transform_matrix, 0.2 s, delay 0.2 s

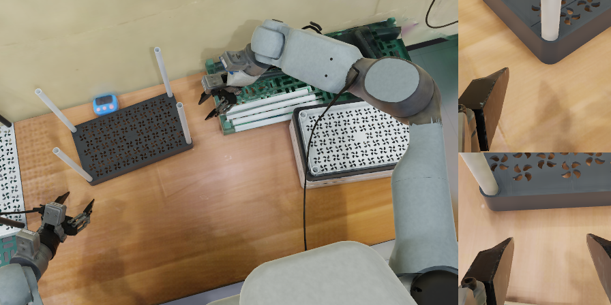R 579 26 79, -8 60 -79, 99 13 0, 49. L 427 398 59, 69 -41 -59, -51 -86 0, 69. Camera 91 83 1208, 30 -8 -95, -25 -97 0
right matrix: -0.108 0.991 -0.080 0.579 0.787 0.134 0.602 0.026 0.607 0.002 -0.794 0.079; gripper: 0.049
left matrix: 0.505 -0.513 0.694 0.427 -0.303 -0.859 -0.414 0.398 0.808 -0.001 -0.589 0.059; gripper: 0.069

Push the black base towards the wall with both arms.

right matrix: -0.107 0.991 -0.081 0.578 0.788 0.134 0.601 0.025 0.607 0.000 -0.795 0.079
left matrix: 0.505 -0.512 0.694 0.426 -0.304 -0.859 -0.413 0.398 0.808 -0.002 -0.589 0.060; gripper: 0.070
